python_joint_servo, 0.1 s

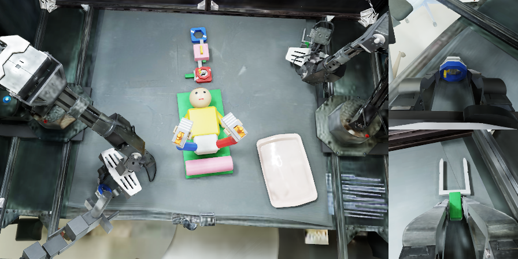R joints -39 16 65 -109 57 170, 296 -362 13, 84 -21 -50, -23 -97 1, 13. L joints -26 16 33 -40 64 -42, -241 282 29, -42 49 -77, 76 65 0, 43. Camera -292 25 909, 28 0 -96, 5 -100 1
right.servo_j([-0.684, 0.283, 1.132, -1.907, 0.991, 2.973])
right.gripper.move(0.013)
left.servo_j([-0.460, 0.276, 0.581, -0.705, 1.113, -0.736])
left.gripper.move(0.043)

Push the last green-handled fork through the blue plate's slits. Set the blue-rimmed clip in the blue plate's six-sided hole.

right.servo_j([-0.684, 0.285, 1.132, -1.907, 0.995, 2.976])
right.gripper.move(0.000)
left.servo_j([-0.464, 0.278, 0.572, -0.700, 1.121, -0.739])
left.gripper.move(0.000)
